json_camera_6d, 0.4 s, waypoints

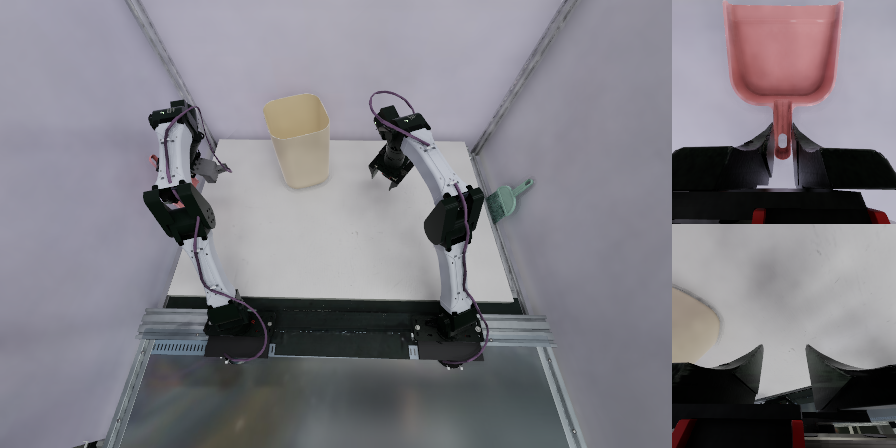R 158 -146 860, 9 22 97, 76 61 -21, 62. L -531 -173 801, -61 38 69, -2 87 -50, 27. Camera 835, -1 -50 -87
{"right": {"position": [0.158, -0.146, 0.860], "rotation": [0.639, -0.761, 0.113, 0.764, 0.610, -0.211], "gripper": 0.062}, "left": {"position": [-0.531, -0.173, 0.801], "rotation": [0.790, 0.321, 0.523, -0.020, 0.865, -0.501], "gripper": 0.027}}

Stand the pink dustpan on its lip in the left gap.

{"right": {"position": [0.158, -0.145, 0.860], "rotation": [0.639, -0.761, 0.112, 0.763, 0.610, -0.212], "gripper": 0.063}, "left": {"position": [-0.550, -0.172, 0.832], "rotation": [0.689, 0.380, 0.617, -0.017, 0.859, -0.511], "gripper": 0.000}}
